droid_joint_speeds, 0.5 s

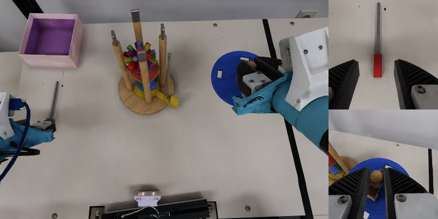R joints 13 57 -49 0 30 0, 325 -204 253, 80 21 -56, 25 -97 0, 20. L joints -2 70 -28 -3 20 2, 286 273 67, 55 -3 -83, -2 -100 3, 47. Camera 118 -34 622, 33 -2 -94, -4 -100 1

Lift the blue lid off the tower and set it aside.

[-0.10, -0.02, 0.43, 0.01, -0.40, -0.02, 1.00, 0.00, 0.00, 0.00, 0.00, 0.00, 0.00, 0.50]
